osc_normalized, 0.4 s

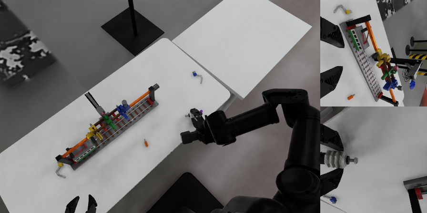R 391 -380 39, 63 -27 -73, 64 -35 68, 36. L 409 227 272, 66 -49 -56, -59 -81 0, 35. Camera 242 6 1053, 28 -27 -92, -69 -72 0

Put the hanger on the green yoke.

[-0.021, 0.016, 0.137, 0.000, 0.004, -0.001, 1.00, 0.000, 0.000, 0.000, 0.000, 0.000, 0.000, 0.15]
